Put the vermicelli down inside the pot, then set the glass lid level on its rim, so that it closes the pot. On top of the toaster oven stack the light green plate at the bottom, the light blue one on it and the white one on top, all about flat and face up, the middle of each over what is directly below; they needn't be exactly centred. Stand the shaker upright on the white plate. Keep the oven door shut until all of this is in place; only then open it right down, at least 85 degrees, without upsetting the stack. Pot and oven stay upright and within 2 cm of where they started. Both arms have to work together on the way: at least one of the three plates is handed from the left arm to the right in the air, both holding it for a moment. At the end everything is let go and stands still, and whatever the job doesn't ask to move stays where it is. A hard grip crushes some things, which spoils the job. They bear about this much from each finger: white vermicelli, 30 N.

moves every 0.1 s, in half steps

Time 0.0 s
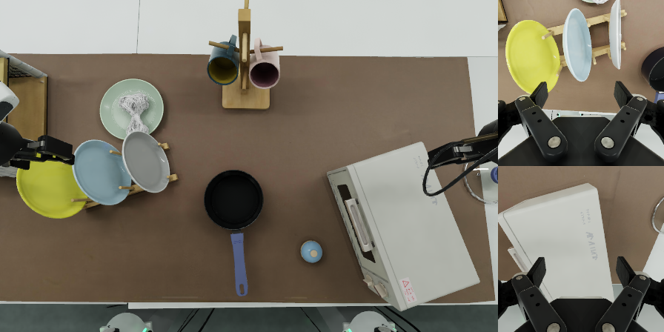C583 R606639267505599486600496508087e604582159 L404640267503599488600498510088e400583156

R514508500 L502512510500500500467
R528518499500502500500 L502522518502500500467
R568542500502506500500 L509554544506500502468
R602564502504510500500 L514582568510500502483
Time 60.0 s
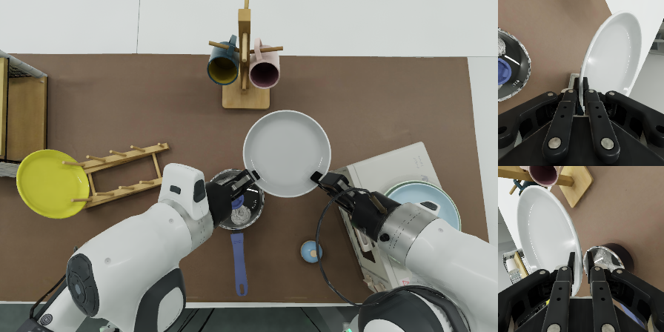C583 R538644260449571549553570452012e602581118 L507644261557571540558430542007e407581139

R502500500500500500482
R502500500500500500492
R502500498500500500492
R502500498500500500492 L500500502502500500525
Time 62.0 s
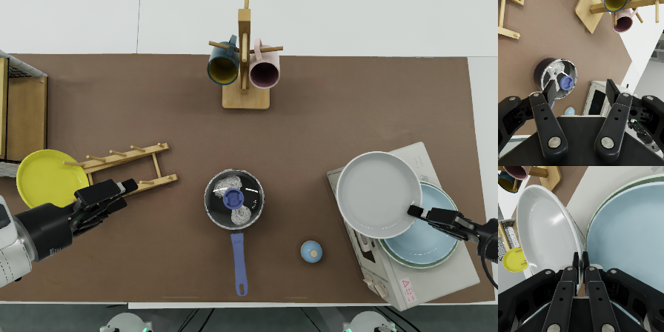C583 R593649242437570533563571469007e612586104 L445631252556572541557431544075e391586108

R650502425496476496492 L367492479504508498519
R638502429496480496492 L402496484506506500507
R631504435494484496492 L432498488506506500500
R601506450494488496492 L468502493506508500500
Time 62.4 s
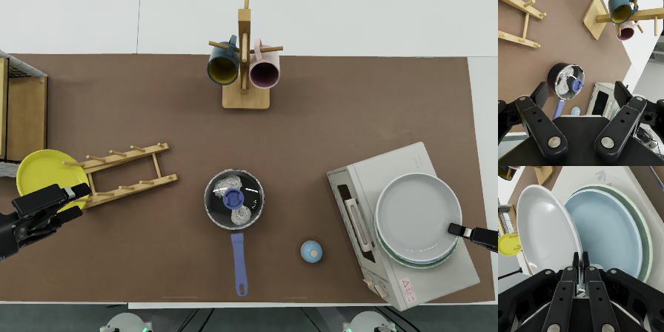C583 R612648233434569529565572476007e615587103 L429629250556572541556430545087e389588103

R575508460492490496492 L490504496504508502500
R545508473492494494492 L500504498504508502500
R528508479490494494492 L502504498504508502500
R518506482490496494492 L502502500506508502500
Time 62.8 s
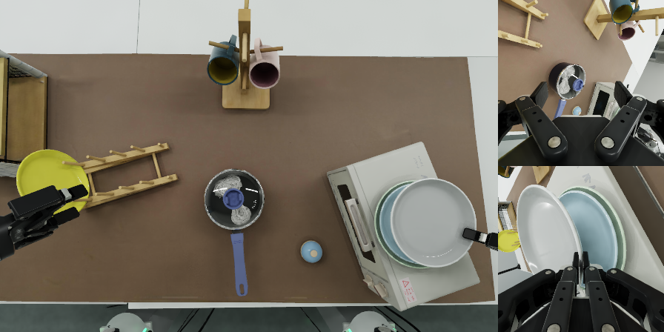C583 R618649231433569528565572477007e615586105 L428630250557572541557430544087e389589103

R514506482492496494492 L502502500506506502500
R514504482492498494492 L502502500504506500500
R514504480492498496492
R512502484494498496492
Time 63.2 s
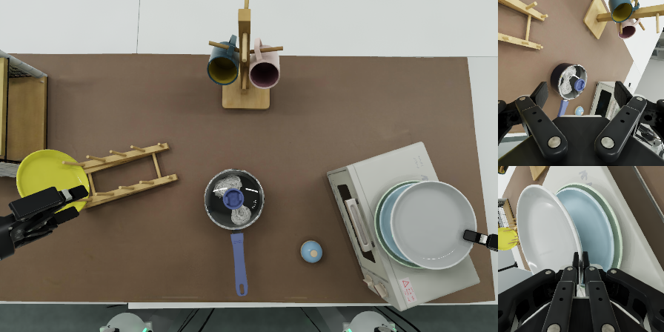C583 R619649230434571525567571477007e615586105 L428630250557572540558430542087e389589103

R508500490 L504498502
R504500496 L506498500
L506498502
L504498502
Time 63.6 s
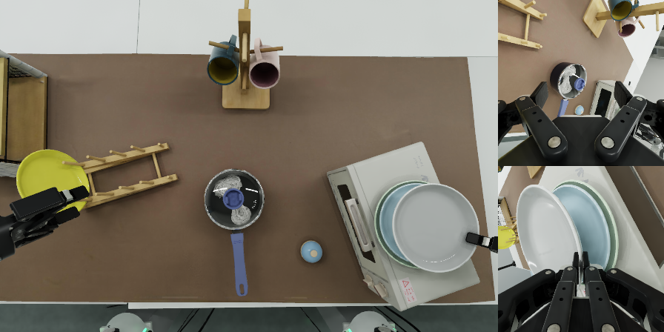C583 R620649229435572524568570477007e615586105 L428630250557572540558430541087e388589103

hold
hold
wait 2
R500510502
R500520506
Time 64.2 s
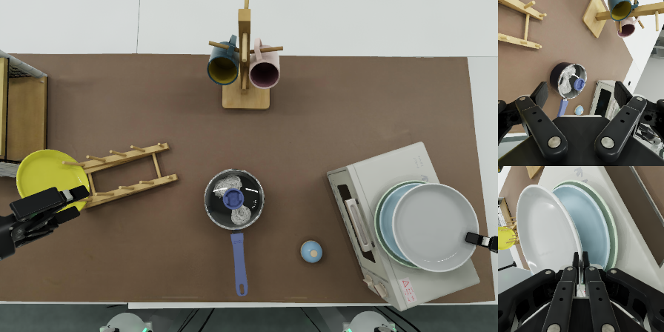C583 R620650229435572524568570476007e615586106 L428630250557571540558430541087e388589103

R500534506
R500548508502498498492
R500550508
R500548508506498498492
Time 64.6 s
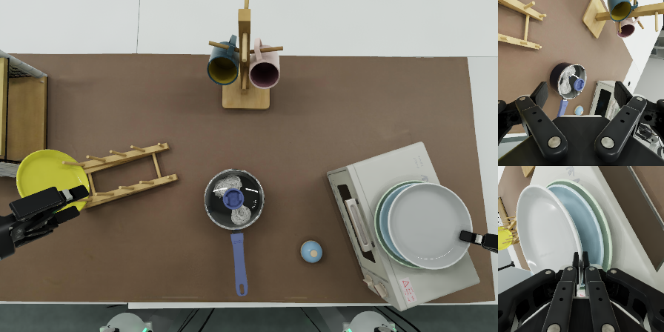C583 R620654229435573522568569474007e615585108 L428630250557571540558430541087e388589103

R500538506506498500492
R500528504508498500492
R500518504508500500492
R500512504508500500492
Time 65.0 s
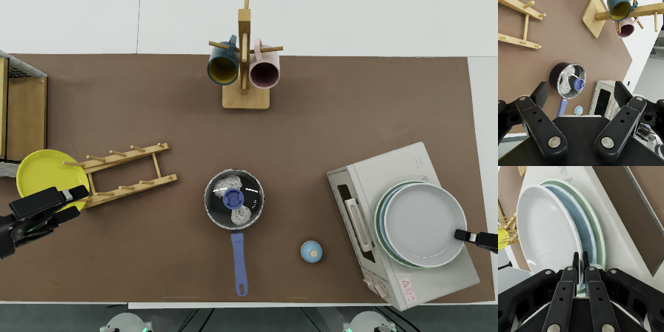C583 R620657230435573521568568474008e615585109 L428630250558571540558430541087e388589103

R500510504508500500492
R500510504508500500492
R500510504508500500492
R498508502506500502492
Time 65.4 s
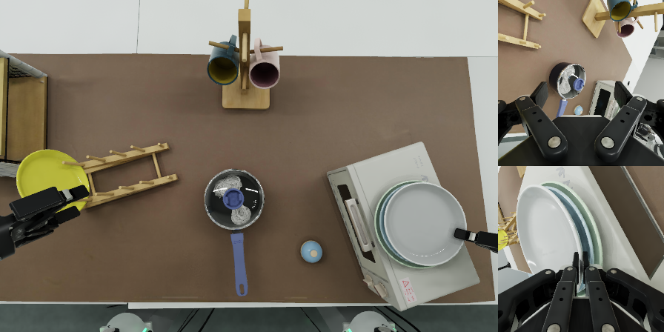C583 R621658230436573523569568475008e615585109 L428630250558571540558430541087e388589103

R492500500504500502514
R490494502504500502508
R494488500502500502508
R500482498
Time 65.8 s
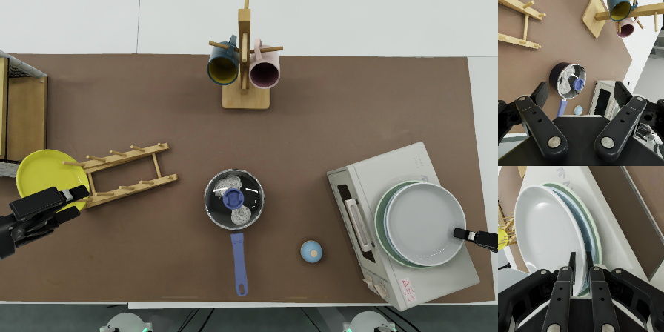C583 R621659230436573523569568476015e615585109 L428630250558571540558430541087e388589103

R516468492
R530452487
R534438479500498500500
R531430471500496498500
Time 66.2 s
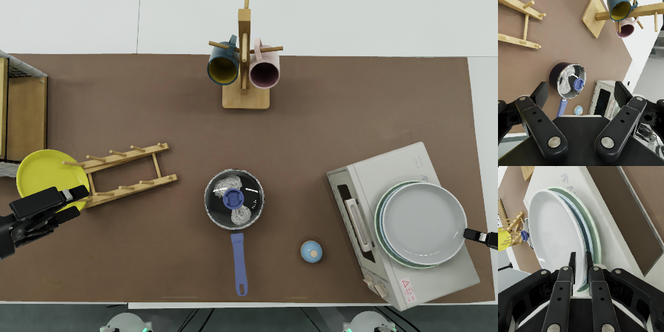C583 R624654230435572524568569477015e615585108 L428630250558571540558430541087e388589103

R501430462498490492500
R473434455496484486500
R429446446493476476500
R393458440491472468500
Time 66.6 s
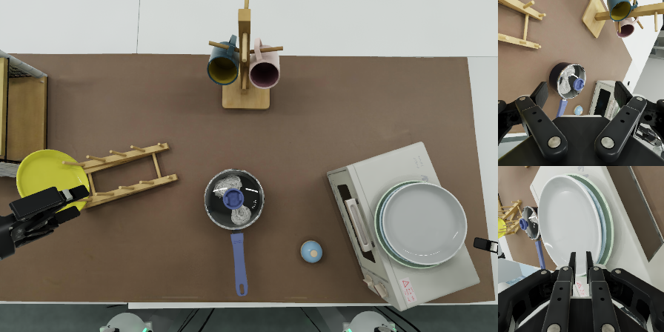C583 R621646226438576518575565484015e614586105 L428630250558571540558430541087e388589103

R364474435489468460500
R350490429489466458500
R344510425491464456540
R346522423491464456540
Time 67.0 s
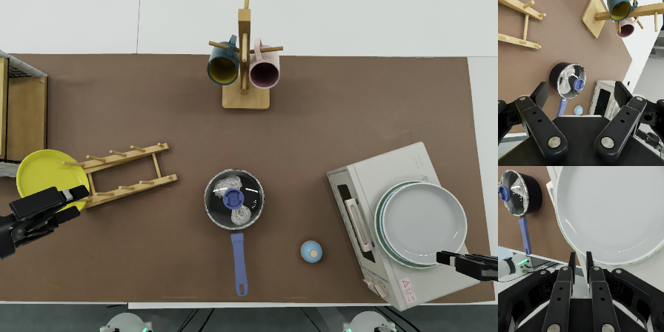C583 R598644219452588504588548498022e611589099 L428630250558571540558430541087e388589103

R352536425491462456540
R358544427491464456540
R366558435491464456540
R371568441491464454535
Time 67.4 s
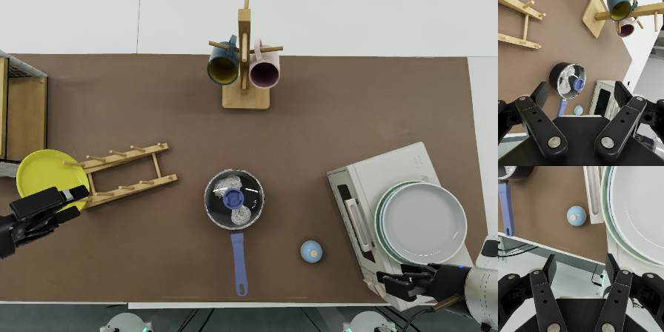C583 R575651209472596493594529516071e610590097 L429630250558571540558430541087e388589103

R381584453493466456522
R385598467493466456510
R402622484493470460500
R414638496491472464500
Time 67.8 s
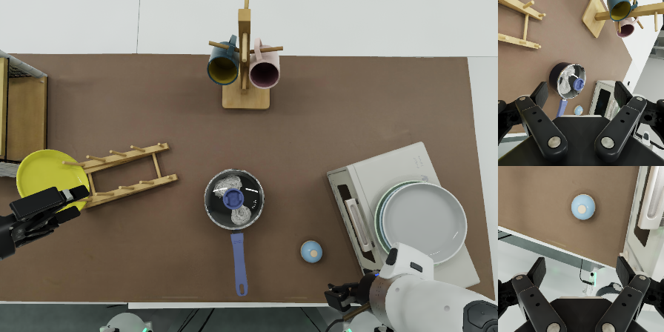C583 R557665203493599489594510534087e608587101 L429630250558571540558430541087e388589103

R438654509491478470500
R456662519489484476500
R481656526492490482500
R497648528492496488500
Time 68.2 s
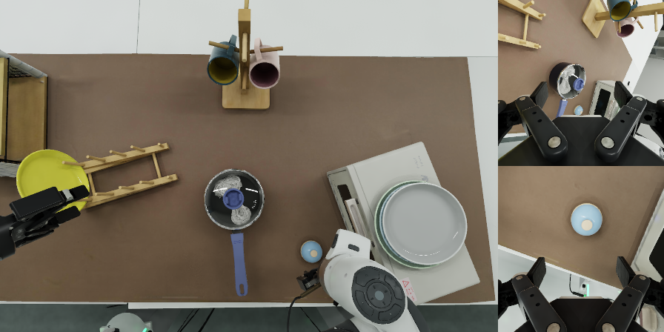C583 R551687206505599487590501543087e603582115 L429630250558571540558430541087e388589103

R505614524494500492500
R508584518496502494500
R506546512498502494500
R506520508
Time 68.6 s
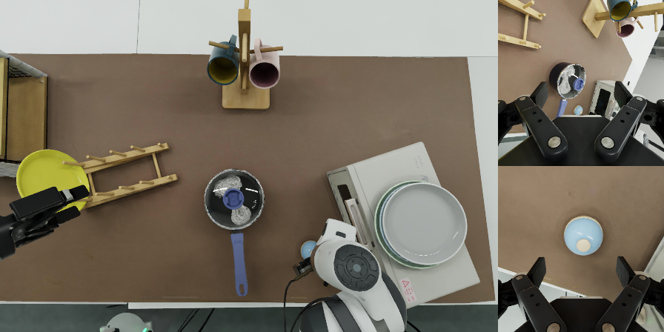C583 R551700208506599485590502544087e600580126 L429630250558571540558430541087e388589103

R506506504
R504502504
R504502504
R504502504
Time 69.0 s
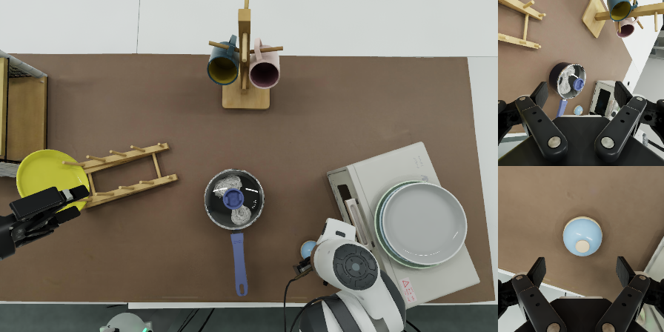C583 R551700208506599485590501544087e600580126 L429630250558571540558430541087e388589103

R504502504
R502500502
hold
hold
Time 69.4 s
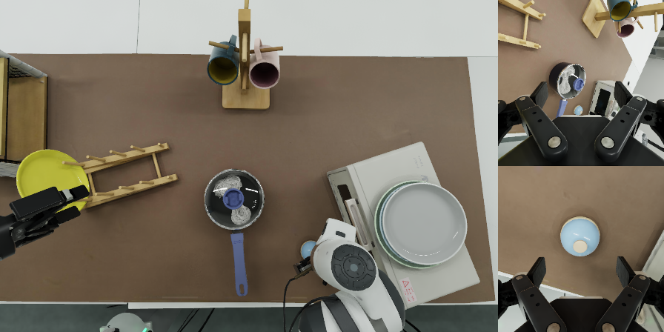C583 R552701208508599485590499543087e599580126 L429630250558571540558430541087e388589103

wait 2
R498512500
R498524500
R498546500
R498566502
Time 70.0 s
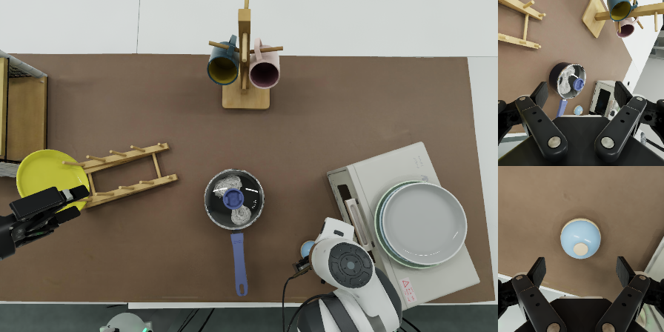C583 R552703209508599485590499543087e598580128 L429630250558571540558430541087e388589103

R500576500
R502578498
R502568498
R502558498
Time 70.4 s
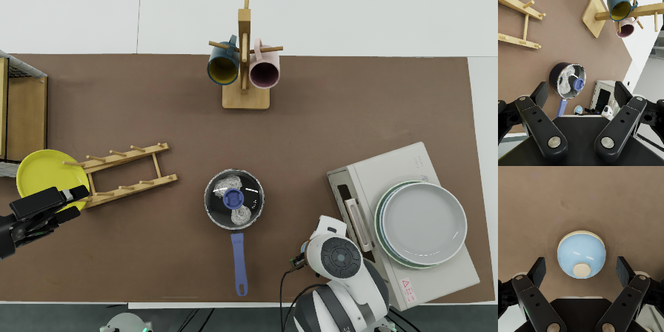C583 R551713209508598484590499543087e596579136 L429630250558571540558430541087e388589103

R504542498
R504530498
R504518498
R506510498
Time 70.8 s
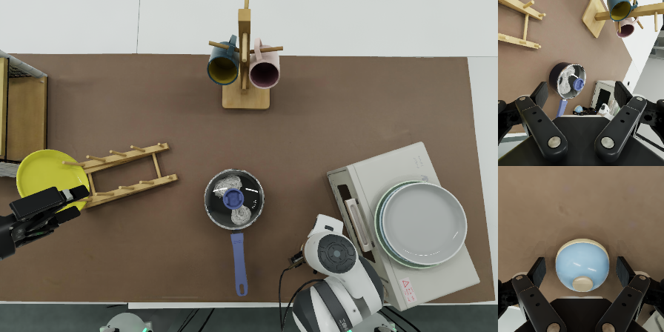C583 R551717209508598484590500543087e595579140 L429630250558571540558430541087e388589103

R506502498502500500460
R506496498502500500460
R506496498502500500460
R506498498502500500460
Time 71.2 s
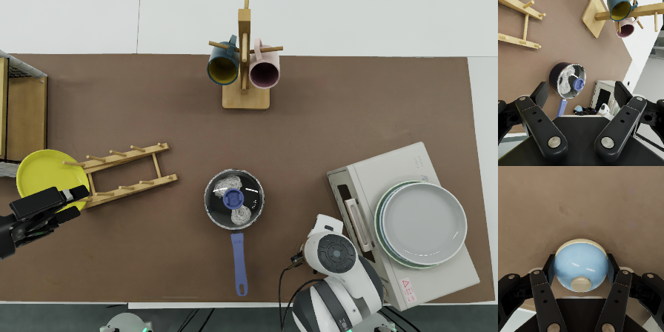C583 R551717209508598484590500543064e595579140 L429630250558571540558430541087e388589103

R506474498502500500460
R506450498502500500460
R506404500502500500460
R508362500
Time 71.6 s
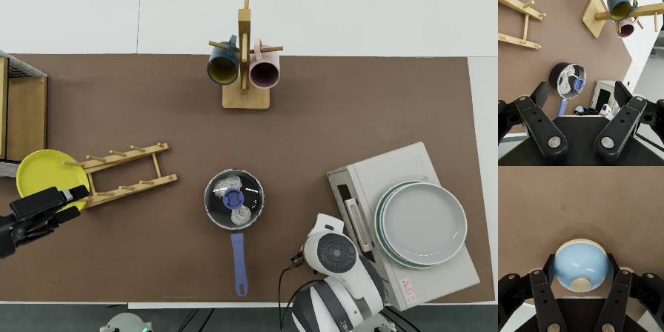C583 R551712209509598483590499543064e596579137 L429630250558571540558430541087e388589103

R512328504
R516312504
R524312503504498506490
R532318505502496506490
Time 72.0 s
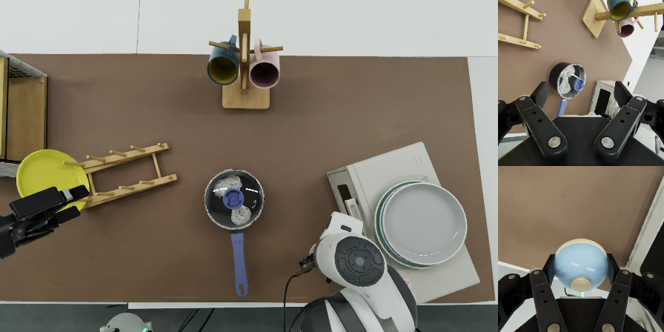C583 R553687212510598484591498541064e600580124 L429630250558571540558430541087e388589103

R546328511500496506490
R558336521500496504490
R579352532500496504490
R595366540498494504490
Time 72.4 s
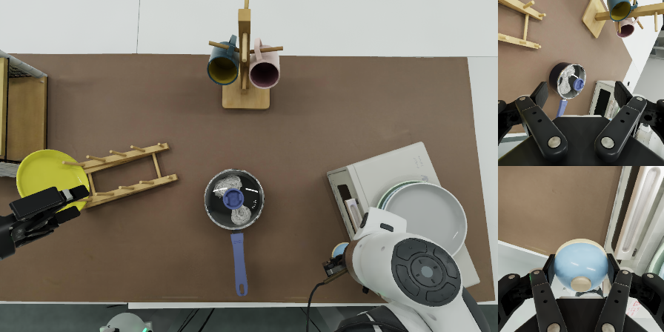C583 R562663217509598485591497540064e602581118 L429630250558571540558430541087e388589103

R613390545498494504490
R625410551498494504490
R635438555498494504490
R639460557496494504490
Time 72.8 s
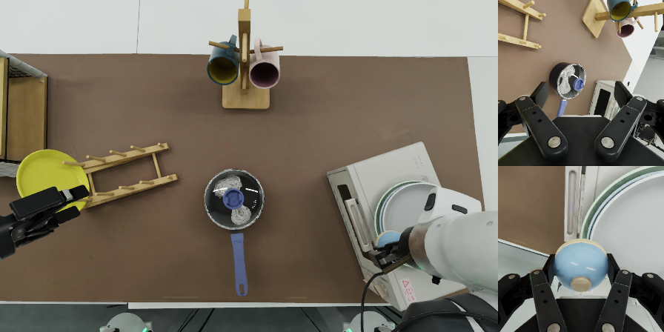C583 R582650225509599487592497540064e603581120 L429630250558571540558430541087e388589103

R631484557494494504490
R621500557494494504490
R589506548494494504490
R561508539496492504490
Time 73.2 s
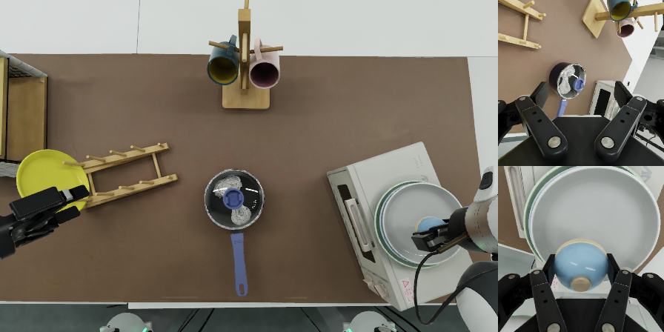C583 R601649233508598485592498539064e604580124 L429630250558571540558430541087e388589103

R529504525498492504490
R508500516500492502490
R498498510500492502490
R496496506500492502490
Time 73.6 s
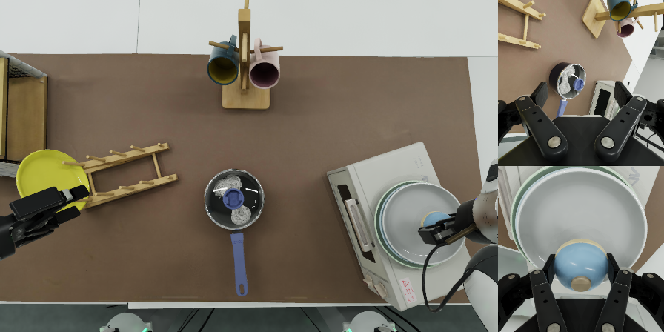C583 R604650235508598484592499540064e604579127 L429630250558571540558430541087e388589103

R496498506500492504490
R496498504500492504490
R496500504500494502490
R496500504
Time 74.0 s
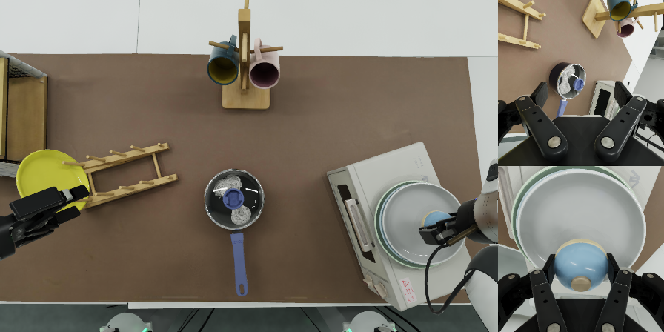C583 R604649235508598484591499542064e604579127 L429630250558571540558430541087e388589103

R496500502
R496500502
hold
hold
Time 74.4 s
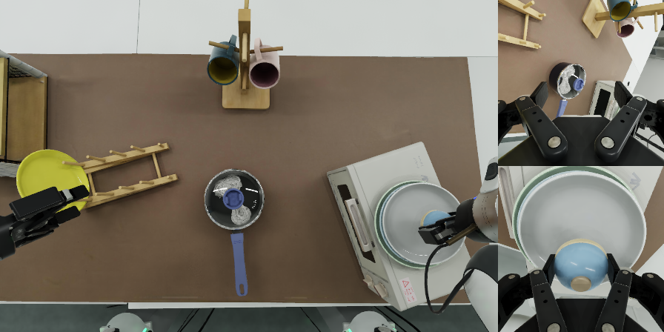C583 R603649235508598484590499543064e604579127 L429630250558571540558430541087e388589103

hold
hold
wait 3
R498512500
R498524502
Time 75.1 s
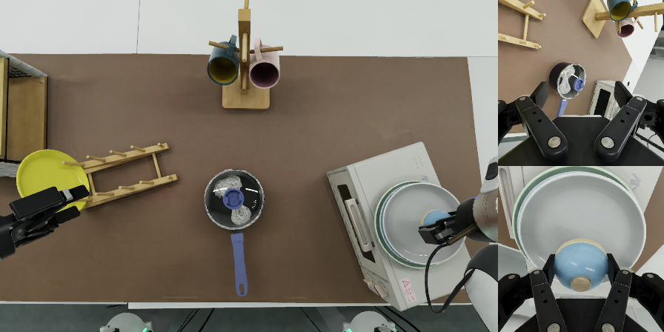C583 R603649236508598485590499543064e605579128 L429630250558571540558430541087e388589103

R498542502
R498556498
R498558496
R500556492
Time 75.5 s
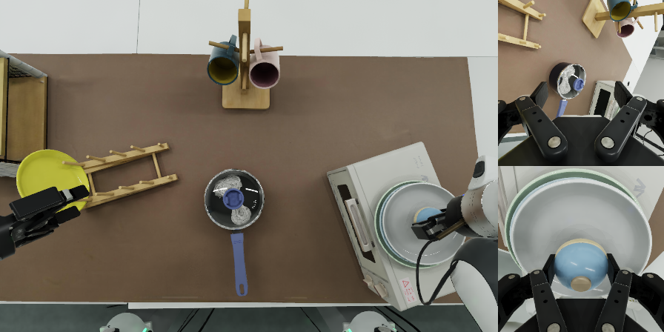C583 R603656237508598484590500543064e605579129 L429630250558571540558430541087e388589103

R500542492
R500530490
R500518492
R500512492
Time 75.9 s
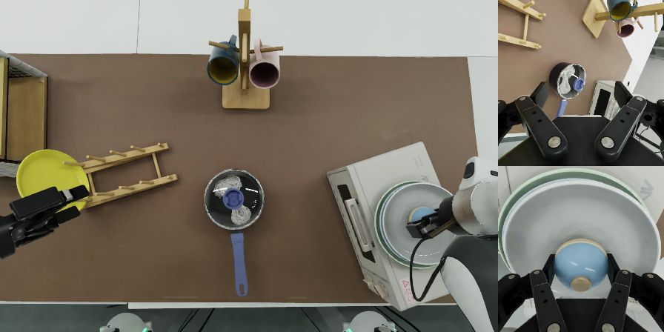C583 R603659237508598484590500544064e605579129 L429630250558571540558430541087e388589103

R500504492502502500518
R500500492502502500518
R500490492500502500518
R500478492500502500513
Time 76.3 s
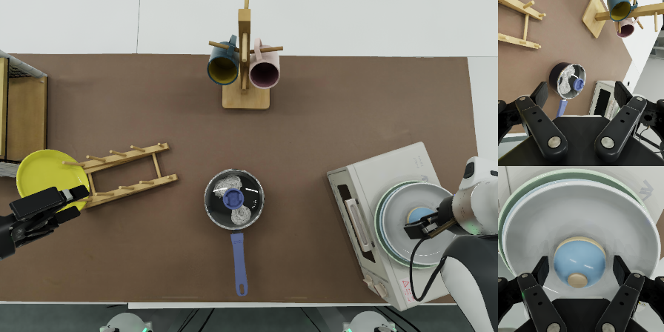C583 R603659237508598484590500544081e605579129 L429630250558571540558430541087e388589103

R498448490
R498422488
R484414478504502494500
R469418473508502488500
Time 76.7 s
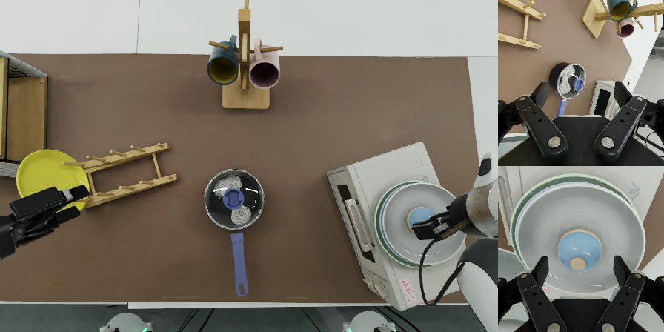C583 R602650238508599486590499544082e604579129 L429630250558571540558430541087e388589103

R447446461515504474500
R435472451521504460500
R427504442529504447500
R425532436535504441500
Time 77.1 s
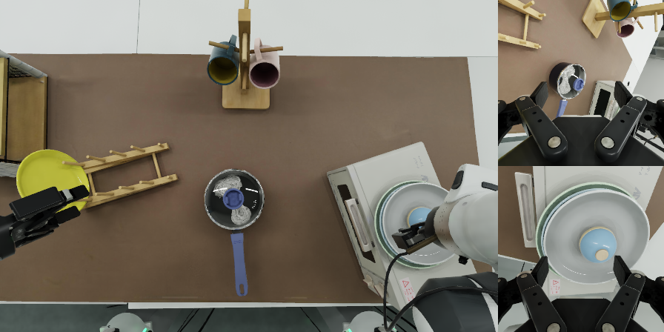C583 R590645235526597495588479542082e602580123 L429630250558571540558430541087e388589103

R431552438539504437460
R437560439543504435460
R443564441543504435460
R445566445545504435472
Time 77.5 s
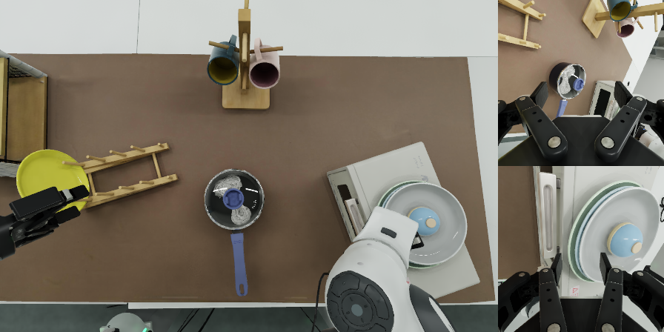C583 R576653227555583512576445534045e598582117 L429630250558571540558430541087e388589103

R447568451543504439487
R447570457539504443500
R461562469529504455500
R474550481519506466500
